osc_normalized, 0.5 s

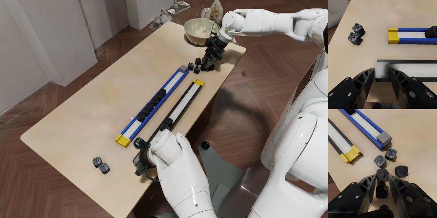R 485 -379 34, 28 34 -90, 77 -64 0, 30. L 395 270 34, 50 4 -87, 9 -100 0, 33. Camera 117 498 799, 37 -50 -78, -80 -60 0

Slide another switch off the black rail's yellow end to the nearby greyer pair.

[0.000, -0.003, -0.004, 0.002, 0.002, -0.004, -0.02, 0.000, 0.000, 0.000, 0.000, 0.000, 0.000, 0.55]
